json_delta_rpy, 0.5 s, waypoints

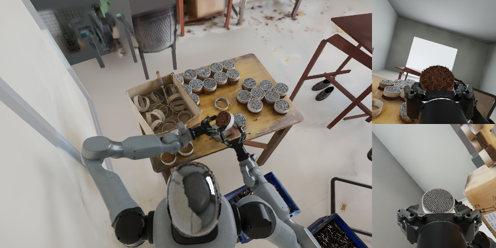R 459 -223 194, 79 38 49, 10 70 -70, 101. L 480 -210 208, 29 -95 8, -93 -26 27, 81. Camera -108 15 1159, 53 -3 -85, -9 -100 -3

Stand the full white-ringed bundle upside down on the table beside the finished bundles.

{"right": {"position": {"x": 24.2, "y": 13.0, "z": 17.3}, "rotation": {"roll": -0.5, "pitch": -0.2, "yaw": 0.2}, "grip": 0.61}, "left": {"position": {"x": -0.1, "y": 0.0, "z": 0.0}, "grip": 0.62}}
